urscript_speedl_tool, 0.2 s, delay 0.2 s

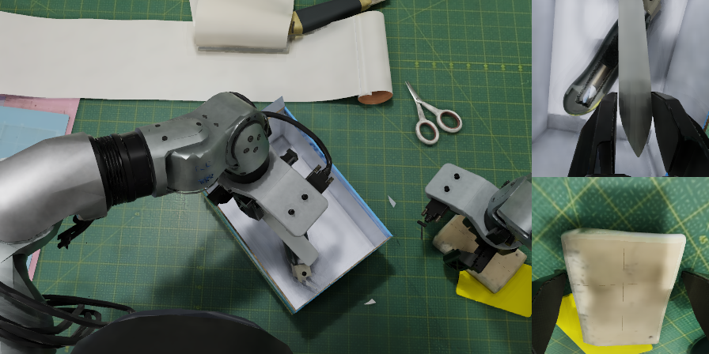R 269 681 117, 0 100 -1, 68 1 73, 81. L -1 610 144, 19 96 -21, -67 -3 -74, 23. Camera 695, 0 96 28, 100 0 0

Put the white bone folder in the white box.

speedl(in_tool([0.000, 0.000, 0.000, 0.00, 0.00, 0.00]), a=5) # right
rq_move(1) # right
speedl(in_tool([-0.019, -0.004, 0.048, 0.00, 0.00, 0.00]), a=5) # left
rq_move(220) # left
